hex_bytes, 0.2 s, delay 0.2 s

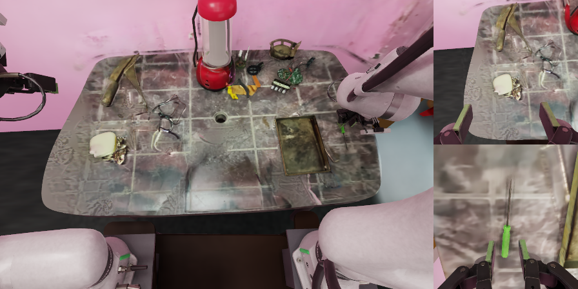R 467 810 452, 0 100 0, -99 0 -11, 37. L -403 452 342, -2 87 49, 100 1 2, 91. Camera 849, -1 91 42, 100 1 0

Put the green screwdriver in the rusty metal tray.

803805847800800800966800800800800800800002
